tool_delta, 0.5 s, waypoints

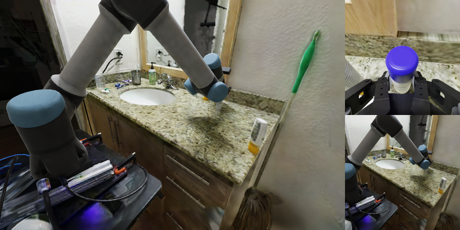R 297 273 834, 44 71 56, 79 -1 -61, 33. Camera 328, 1 45 89, 100 -2 0

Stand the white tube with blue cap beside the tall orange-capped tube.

R500500498500500500535
